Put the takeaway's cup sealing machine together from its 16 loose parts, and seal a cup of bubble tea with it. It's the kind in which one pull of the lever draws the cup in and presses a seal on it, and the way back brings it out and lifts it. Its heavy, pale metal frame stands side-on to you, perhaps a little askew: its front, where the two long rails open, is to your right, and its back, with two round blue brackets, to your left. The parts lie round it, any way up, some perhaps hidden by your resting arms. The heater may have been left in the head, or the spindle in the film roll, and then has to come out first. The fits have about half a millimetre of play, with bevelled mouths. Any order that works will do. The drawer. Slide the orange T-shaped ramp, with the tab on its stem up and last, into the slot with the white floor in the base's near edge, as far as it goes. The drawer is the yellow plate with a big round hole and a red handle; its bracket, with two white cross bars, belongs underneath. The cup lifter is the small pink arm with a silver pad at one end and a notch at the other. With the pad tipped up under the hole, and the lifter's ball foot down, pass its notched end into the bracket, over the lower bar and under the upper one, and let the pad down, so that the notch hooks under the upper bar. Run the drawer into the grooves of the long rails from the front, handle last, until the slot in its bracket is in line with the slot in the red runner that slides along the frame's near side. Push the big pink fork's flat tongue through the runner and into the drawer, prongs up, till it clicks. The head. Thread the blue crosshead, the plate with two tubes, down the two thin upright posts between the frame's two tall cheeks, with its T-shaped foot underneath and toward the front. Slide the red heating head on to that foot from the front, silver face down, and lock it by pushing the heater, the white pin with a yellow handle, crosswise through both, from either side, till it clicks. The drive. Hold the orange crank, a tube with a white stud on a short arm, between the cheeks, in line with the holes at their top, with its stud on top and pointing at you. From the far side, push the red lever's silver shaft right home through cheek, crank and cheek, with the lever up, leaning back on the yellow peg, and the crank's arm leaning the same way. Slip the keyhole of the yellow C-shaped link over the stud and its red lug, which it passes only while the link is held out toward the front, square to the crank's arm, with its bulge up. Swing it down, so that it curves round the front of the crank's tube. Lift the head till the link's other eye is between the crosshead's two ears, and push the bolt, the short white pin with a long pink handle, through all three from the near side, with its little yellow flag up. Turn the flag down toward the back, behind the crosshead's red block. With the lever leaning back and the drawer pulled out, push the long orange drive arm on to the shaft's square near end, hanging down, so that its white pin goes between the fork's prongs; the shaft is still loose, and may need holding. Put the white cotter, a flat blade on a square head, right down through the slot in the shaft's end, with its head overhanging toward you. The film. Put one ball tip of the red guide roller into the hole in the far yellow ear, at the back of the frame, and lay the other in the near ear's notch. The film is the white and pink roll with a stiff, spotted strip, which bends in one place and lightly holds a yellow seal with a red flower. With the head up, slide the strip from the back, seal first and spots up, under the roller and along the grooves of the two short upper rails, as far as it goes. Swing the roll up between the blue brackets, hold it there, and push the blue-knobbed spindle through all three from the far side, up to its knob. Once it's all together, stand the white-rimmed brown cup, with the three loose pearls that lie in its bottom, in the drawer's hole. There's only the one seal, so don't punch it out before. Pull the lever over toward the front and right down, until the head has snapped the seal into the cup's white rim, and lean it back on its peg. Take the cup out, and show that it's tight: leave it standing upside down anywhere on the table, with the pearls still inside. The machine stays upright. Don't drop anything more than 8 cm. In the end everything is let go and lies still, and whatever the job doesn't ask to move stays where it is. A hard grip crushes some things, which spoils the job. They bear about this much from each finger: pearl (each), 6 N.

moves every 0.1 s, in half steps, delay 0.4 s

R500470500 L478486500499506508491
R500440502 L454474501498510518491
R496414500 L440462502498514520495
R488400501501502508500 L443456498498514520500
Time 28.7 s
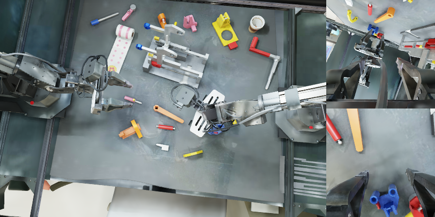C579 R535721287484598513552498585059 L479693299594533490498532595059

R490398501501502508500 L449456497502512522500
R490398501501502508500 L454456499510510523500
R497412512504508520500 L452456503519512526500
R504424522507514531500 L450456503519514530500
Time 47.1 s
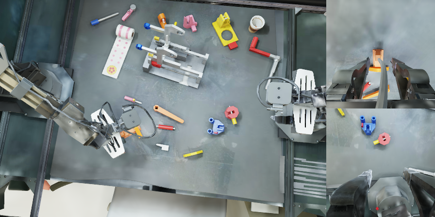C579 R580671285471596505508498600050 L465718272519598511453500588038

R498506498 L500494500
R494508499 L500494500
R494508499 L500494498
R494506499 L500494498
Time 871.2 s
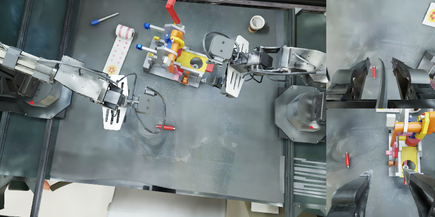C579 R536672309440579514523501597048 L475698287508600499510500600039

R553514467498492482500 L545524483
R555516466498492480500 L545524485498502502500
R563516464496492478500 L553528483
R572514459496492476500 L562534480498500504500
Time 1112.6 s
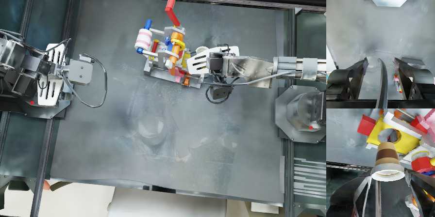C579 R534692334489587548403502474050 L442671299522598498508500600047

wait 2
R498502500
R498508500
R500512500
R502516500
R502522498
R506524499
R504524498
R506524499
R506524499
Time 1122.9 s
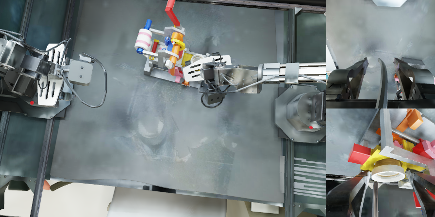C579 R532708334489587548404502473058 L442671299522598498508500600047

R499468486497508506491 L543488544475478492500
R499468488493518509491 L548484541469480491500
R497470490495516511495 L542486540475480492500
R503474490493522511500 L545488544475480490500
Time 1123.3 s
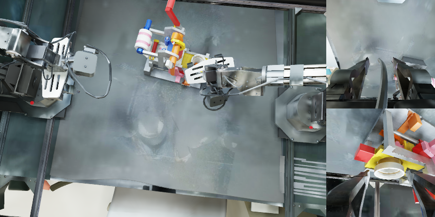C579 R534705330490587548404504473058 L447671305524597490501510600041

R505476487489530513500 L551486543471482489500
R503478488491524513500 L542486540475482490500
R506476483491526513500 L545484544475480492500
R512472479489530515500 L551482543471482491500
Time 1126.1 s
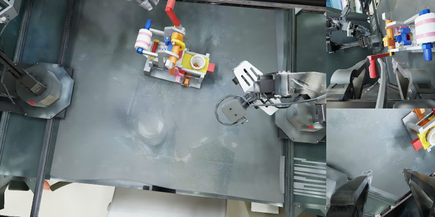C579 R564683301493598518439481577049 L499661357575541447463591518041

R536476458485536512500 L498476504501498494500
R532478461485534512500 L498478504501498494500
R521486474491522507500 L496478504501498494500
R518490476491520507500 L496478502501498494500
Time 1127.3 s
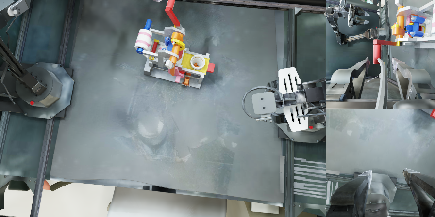C579 R577674288483598507485491598049 L504660363579534449464593506041

R507496485487532509500 L494478501501498494500
R503498490491522507500 L494478503503498494500
R497500494496508504500 L496478500503500494500
R496502496 L494478501
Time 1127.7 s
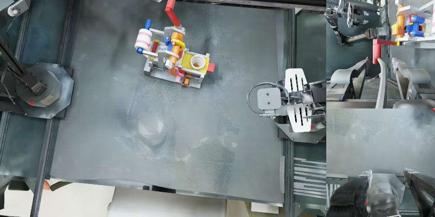C579 R579673286479598504498495600049 L504660363579534449464593506041

R496502496 L494478501
R496502496 L494478503504498496500
R494500497 L496478500504498496500
R494502497 L496478500
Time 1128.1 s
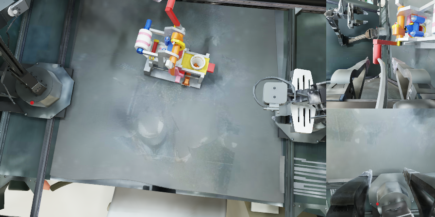C579 R580673285476597502508499600049 L504660363579533449465593506041

R494502497 L496478502501500494500
R494500499 L494476501503500494500
R496502496 L496478500503500494500
R496502498 L494478503501498494500
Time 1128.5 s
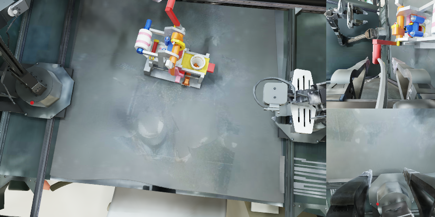C579 R580673285476597502508499600049 L504660363579534449464593506041

R496502496 L496476500503500494500
R496502498 L496478500503500494500
R496502498 L494478501503500494500
R496502498 L496478500503498494500
R494500499 L496478500501500494500
R494500499 L496478500501500494500
R496502498 L494480501
R496500498 L496478500503498494500
R494500497 L496478500503498494500
R496502498 L496478500503498494500
R496500498 L494478501503500494500
R494500499 L494476499503500494500
R496500498 L494476499503500494500
R496500498 L494478499503500494500
R496502496 L498478496503500494500
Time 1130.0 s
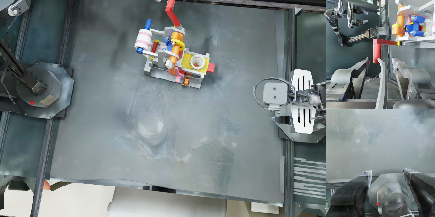C579 R580673285476597502508499600049 L504660363579534449464593506041

R496500498 L503474494503498492500
R496500498 L505472489505500491500
R496502498 L507470489505500489500
R496500498 L505472487505500491500
R496500496 L501472488503500492500
R496500498 L499474490503502492500
R496500498 L497474490503502494500
R496500498 L497476492503500494500
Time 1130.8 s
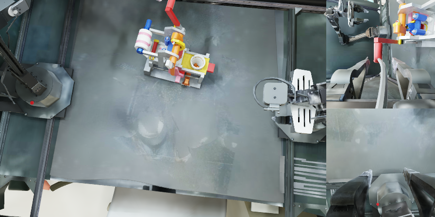C579 R580673285476597502508499600049 L505660363580533451465594506041

R496500498 L495474490503500494500
R496500498 L495474490503502494500
R496500498 L495474490503502494500
R496500498 L495476490503502494500
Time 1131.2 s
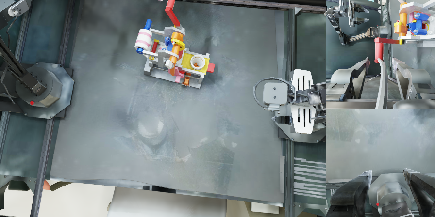C579 R580673285476597502508499600049 L505660363581533451466594506041

R496500498 L497474490503502494500
R496500498 L497474490503502494500
R496500498 L495476490503502494500
R496500498 L497476492503500494500
L497476492503500494500
L497474490503502494500
L495474490503502494500
L495474490503500494500
L495476490503502494500
L495474490503502494500
L495474490503502494500
L497476492503500494500
L497474490503500494500
L497476492503500494500
L495474490503502494500
L495474488503502494500
L497474486503502494500
L498470480505502493500
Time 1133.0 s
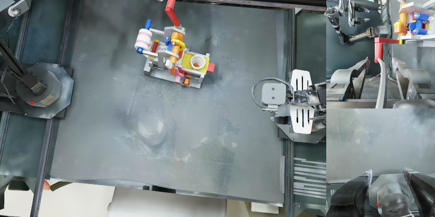C579 R580673284476597502508499600049 L506660363581533451466594506041

L498470482505502491500
L498470482503502494500
L495470486503502494500
L495470488503502494500
L495470488503502494500
L495470488503502494500
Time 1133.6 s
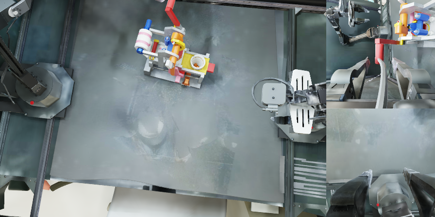C579 R580673284476597502508499600049 L506659362581533450466594507041

L495470488505502493500
L495470488505502493500
L495470488503500492500
L495470488503500492500
L495470488503502494500
L495470488505502493500
L495470488505502493500
L495470488503502494500
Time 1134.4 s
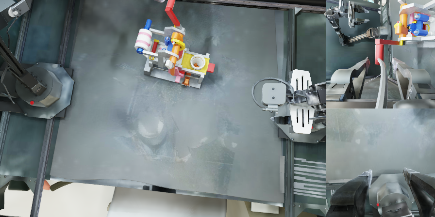C579 R580673284476597502508499600049 L506660362580532450466594506041

L495470488503502492500
L495468488505500491500
L497470490505500493500
L495470488505502493500
L495468488503502494500
L495470488503502492500
L495470488503502492500
L495468488505502493500
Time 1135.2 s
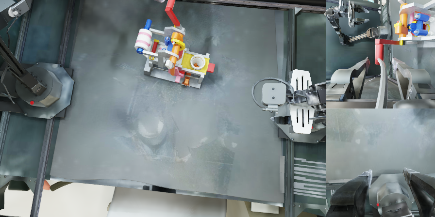C579 R580673284476597502508499600049 L506660362580533450466594506041

L495470490505500493500
L495470490505500493500
L495470488503502492500
L495470488503502492500
L495470488503502494500
L495470488503502494500
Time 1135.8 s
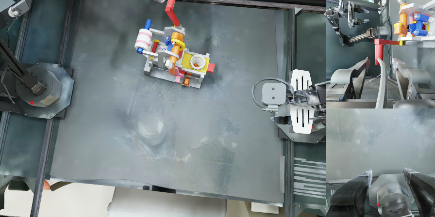C579 R580673284476597502508499600049 L506660362580533450466594507041

L495470488503502494500
L501472486505502493500
L506472483505500493500
L504472483503500492500
L506472481503502492500
L506476481503502494500
L504474481503502494500
L506476481503502494500
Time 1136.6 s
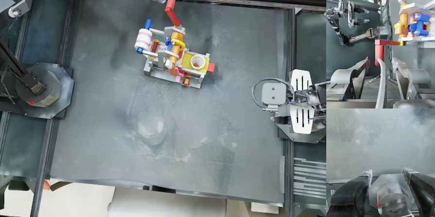C579 R580673284476597502508499600049 L507660361580533450466594507041

L508478483503500494500
L507480485501500494500
L508478483501500494500
L508482483501502494500
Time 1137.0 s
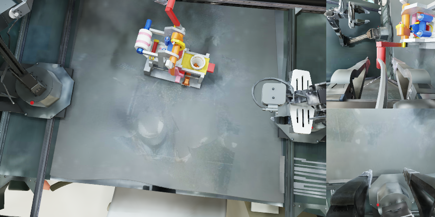C579 R580673284476597502508499600049 L509660360580532450467594507041

L507482485501502494500
L503482488
L499482492
L499482492
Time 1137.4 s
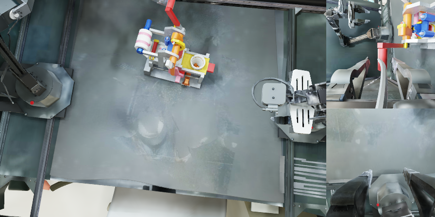C579 R580673284476597502508499600049 L510659358581532450467594508041

L499480492
L499482492
L497482494
L499482492
L497482494
L497482494
L497482494
L497480494
L497482494
L499482492
L497484492
L497486492
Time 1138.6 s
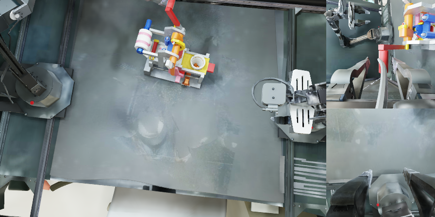C579 R580673284476597502508499600049 L511659358581532450468594508041

L497482494
L497484492
L497486492
L497486494
L497486492
L497486494
L497486492
L497484492
L497482494
L497486492
L498490498502500498500
L498496500500498500500
L498494500
L498492498
L498492496
L496492498
L496492498
L498494496
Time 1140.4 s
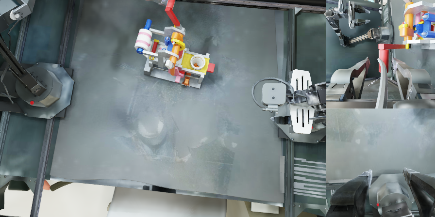C579 R580673284476597502508499600049 L511660358581532451467594507041

L498494496
L498494496
L498492496
L498492498
L498490496
L498490496
L498490496
L498490496
L498492498
L498494498
L498490498
L498492498
L498492498
L498492498
L498492500
L498492498
L498492498
L498490498
L498492500
L498492498
L498494500
L498496500
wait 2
L500496500
L498496502
L498496500
L498496500
L500496500
L500496500
hold
L498498500502502500460
L500498500502502500460
L500498500500500500475
L500494502500500498484
L500496500500500498484
L502496500500500498484
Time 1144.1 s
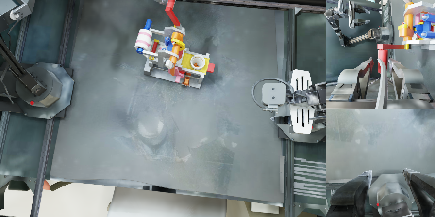C579 R580673284476597502508499600049 L511660358581532450467594507018

L502496500
hold
L500496500
L500496500
L500496500
L500496502
L500496502
L500496502
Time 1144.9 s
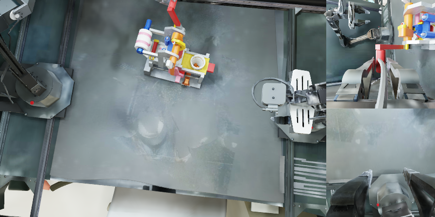C579 R580673284476597502508499600049 L511660358581532450468594508018

L500496502
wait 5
L512498499500500504490
L522500498499498508490
L532498495501498510490
L537496492503500512490
L537498492503500512490
L537500492503500512490
L538504494503498512490
L539506492503500512490
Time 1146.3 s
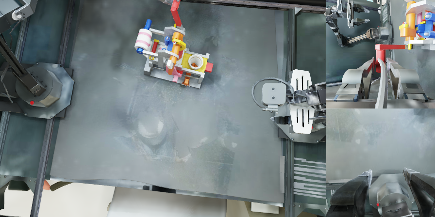C579 R580673284476597502508499600049 L515659357579536451463593508018

L541506490503500512490
L539508492503498512490
L539512492503498512490
L539514492503498512490
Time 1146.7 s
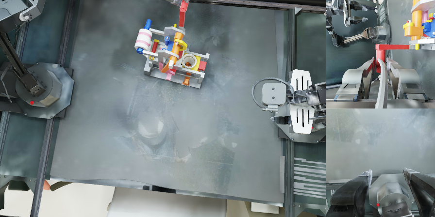C579 R580673284476597502508499600049 L520658355577541451458590510018

L539516492503500512490
L539520492503498512490
L534518495503498510490
L528520497503498510490
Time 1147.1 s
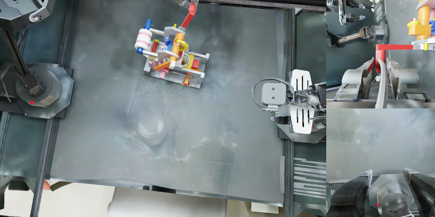C579 R580673284476597502508499600049 L526659354574547451452587511018

L526516497505498508490
L516514498503498506490
L514512499503498506490
L516514500503498506490
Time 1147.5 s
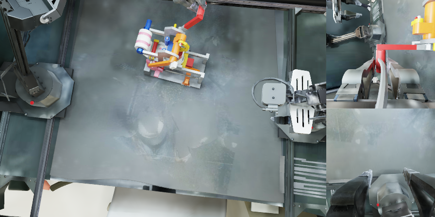C579 R579673284476597502508499600049 L532661352571551452448584512018

L518516498503498508490
L518516500503498508490
L514514499503500506490
L510508501
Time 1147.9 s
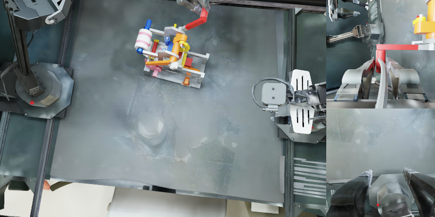C579 R579673284476597502508499600049 L534663352570553452446583513018

L506506501
L504506504
L504504504
L504504504
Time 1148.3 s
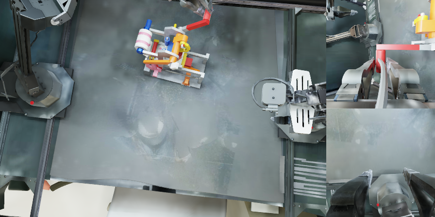C579 R579673284476597502508499600049 L536664351568555452444582513018

L504506502
L504504504
L504506504
L504506502
L504504504
L504506504
L504504502
L504506502
L504506502
L504506504
L504506502
L504506502
L504504502
L504506502
L504504502
L504504502
L504506502
L504506504
L504506504
L504504502
L510510501502498504490
L516516498505498506490
L518518498505498508490
L518522500505498508490
L518522498505498508490
L518524498505498508490
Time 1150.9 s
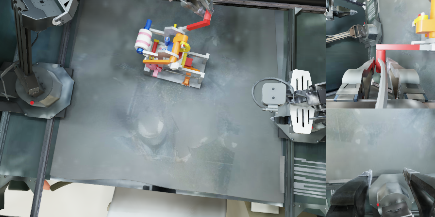C579 R579673284476597502508499600049 L537665351568556452443581513018

L518524498505498508490
L518524500505498508490
L516524498505498508490
L514524501505498510490
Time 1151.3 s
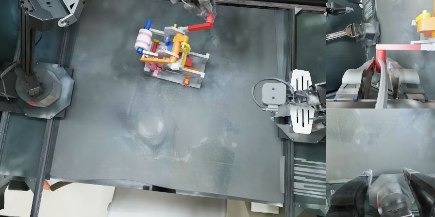C579 R579673284476597502508499600049 L539668350566559453440579514018

L514524501505498510490
L512524501505498508490
L512524501505498508490
L512526501505498508490
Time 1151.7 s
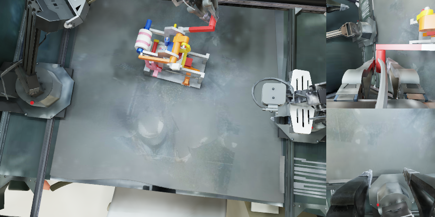C579 R579673284476597502508499600049 L541672350563562454437576515018

L510526501505498508490
L510528501505498508490
L508528501505498508490
L508526503505498508490
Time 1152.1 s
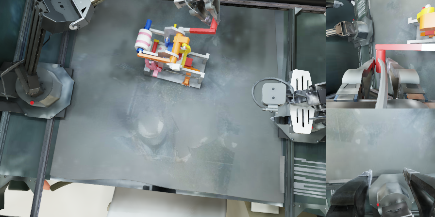C579 R579673284476597502508499600049 L543675349561565454434573516018

L506526503505498508490
L506528503505498508490
L506528501505498508490
L504530504505498510490
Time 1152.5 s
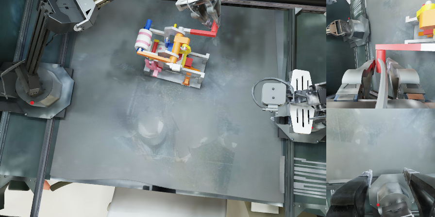C579 R579673284476597502508499600049 L544679349558568455431570517018

L504528504505498508490
L504526504505498508490
L503522506505498506490
L503520506507498505490
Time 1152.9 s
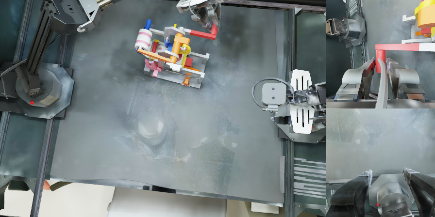C579 R579673284476597502508499600049 L544683349556570455429568517018

L501522506505496506490
L503522506507498505490
L502520504505498506490
L502516504504498504490
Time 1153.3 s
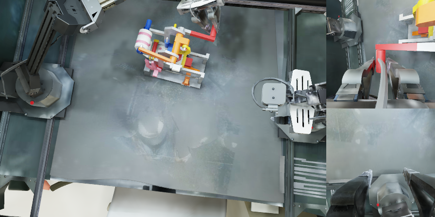C579 R579673284476597502508499600049 L544686349553572455427566518018

L502516504504498504490
L502516504504498504490
L502516504504498504490
L502514504504498504490
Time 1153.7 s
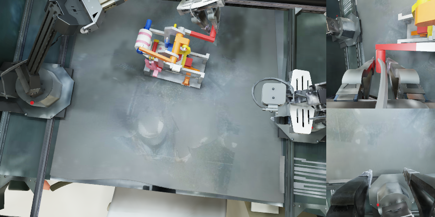C579 R579673284476597502508499600049 L544686349553573456426565518018

L502516504504498504490
L502516504504498504490
L502516504504498504490
L502516504504498504490
L502516504504498504490
L502516504
L502514504
L502518504502498504490
L500522504503498506490
L501522506505498506490
L498528504505498508490
L500528504505498508490
L501526506505498506490
L500526504503498506490
L500526504503498506490
L500526504503498506490
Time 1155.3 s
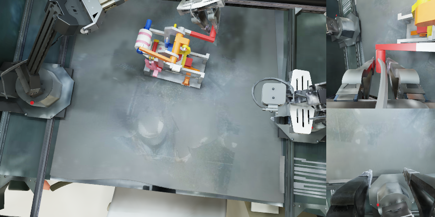C579 R579673284476597502508499600049 L544687349552573456426564519018

L499528506503498506490
L501526506503498506490
L499526506503498506490
L503514506502498502490
L502502504502498500490
L504490504500498496490
L504478504499498492490
L504468504499498490490
L502460500499498488490
L500450502501498486490
L498442502500496484490
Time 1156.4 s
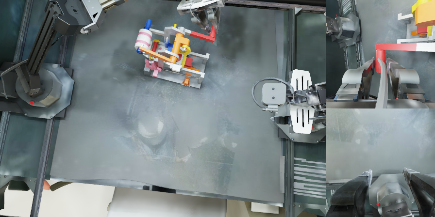C579 R579673284476597502508499600049 L544686349553573456426565518018

L494438503500496484490
L490438505499498486490
L486442505499498486490
L482442506499498486490
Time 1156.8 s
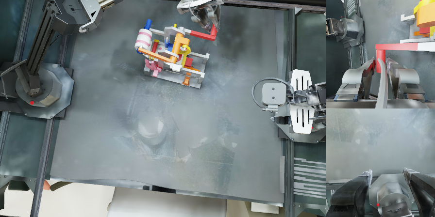C579 R579673284476597502508499600049 L544683349556569455429569517018

L479444508499498488490
L477446508499498488490
L473452511499498488490
L471454511499498488490
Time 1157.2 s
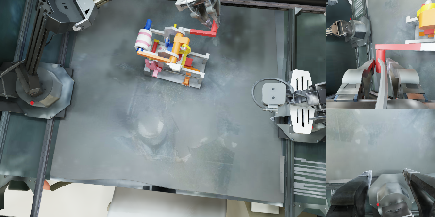C579 R579673284476597502508499600049 L543676349561564454434574515018

L469456511501498488490
L467462513499498490490
L465464514499498490490
L463468514499498490490
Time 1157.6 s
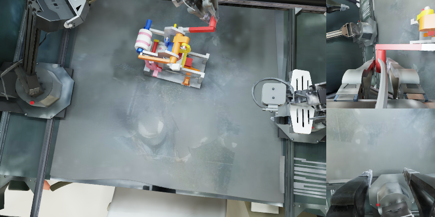C579 R579673284476597502508499600049 L540670350566559452440579514018

L463474514499498492490
L461476514499498492490
L461478514499498490490
L459482514499498492490
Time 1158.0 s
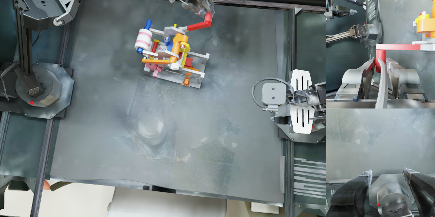C579 R579673284476597502508499600049 L536664351569553452445583513018

L459486514499498492490
L459490514499498492490
L459492514499498492490
L457496516499498492490
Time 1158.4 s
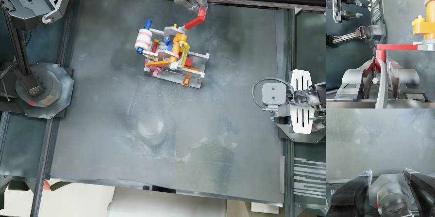C579 R579673284476597502508499600049 L530661353573548451450586511018

L457498516499498492490
L457502516499498492490
L457502514497498492490
L457506514497498492490
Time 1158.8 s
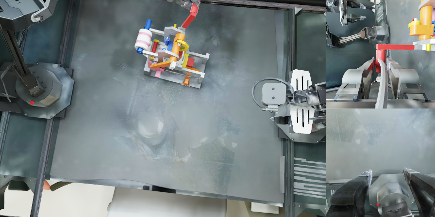C579 R579673284476597502508499600049 L525659354576543451456589510018

L459510514499498494490
L465512514499498494490
L469512513
L479510508
